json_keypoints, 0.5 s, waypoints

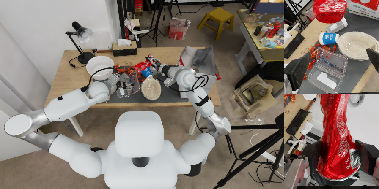R 607 -47 397, 73 65 -21, -11 41 91, 54. L 513 71 335, 71 -44 -55, -67 -66 -34, 84. Camera -193 -14 1192, 56 1 -83, -2 -100 -2
{"right": {"points": [518.7, -125.1, 421.3, 610.6, -62.3, 363.3, 602.7, -32.2, 430.1]}, "left": {"points": [427.5, 123.2, 401.5, 477.6, 36.4, 317.5, 547.4, 105.1, 352.5]}}

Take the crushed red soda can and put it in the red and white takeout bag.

{"right": {"points": [510.5, -139.6, 472.4, 609.8, -92.3, 421.8, 614.5, -81.0, 452.1]}, "left": {"points": [377.6, 137.2, 436.6, 428.0, 50.7, 352.6, 497.6, 119.3, 387.9]}}
